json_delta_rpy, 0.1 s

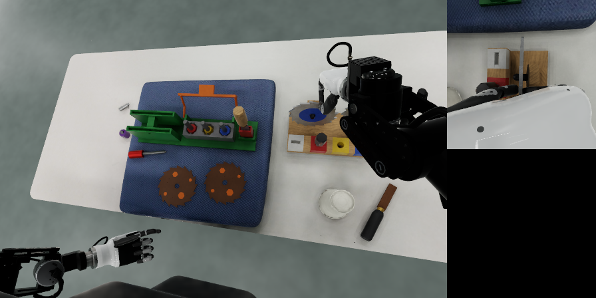R 499 -207 132, -19 37 -91, 98 4 -18, 3, tips -36 134 216, -32 154 203, -40 120 159, -60 125 150, -80 130 142. L 147 187 48, 65 -76 0, 0 0 -100, 21, tips 36 127 222, 32 165 207, 41 123 159, 61 128 151, 82 135 145. Camera 228 -136 745, 22 23 -95, 14 -97 -20

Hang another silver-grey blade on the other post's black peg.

{"right": {"position": {"x": 2.8, "y": -0.1, "z": -0.7}, "rotation": {"roll": -0.1, "pitch": 1.2, "yaw": 0.0}, "grip": 0.00}, "left": {"grip": 0.28}}
